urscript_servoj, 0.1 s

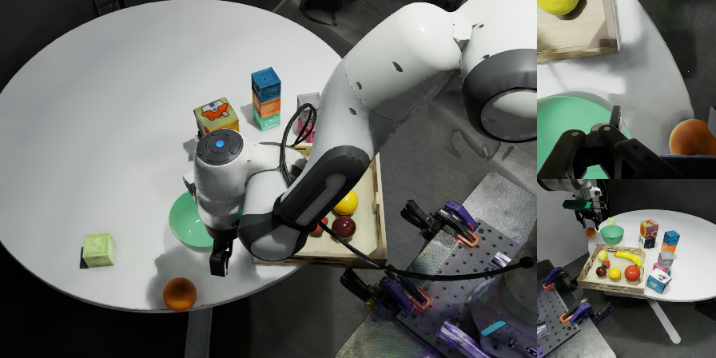R joints 18 23 11 -129 -9 153 5, 475 274 123, 2 2 -100, -52 85 1, 78. Camera 85 590 1110, 37 -42 -83, -75 -66 0
servoj([0.3120, 0.3995, 0.1937, -2.2499, -0.1579, 2.6738, 0.0959])
rq_move(30)

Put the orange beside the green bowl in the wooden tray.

servoj([0.3762, 0.5047, 0.1872, -2.0803, -0.1774, 2.5815, 0.1738])
rq_move(13)
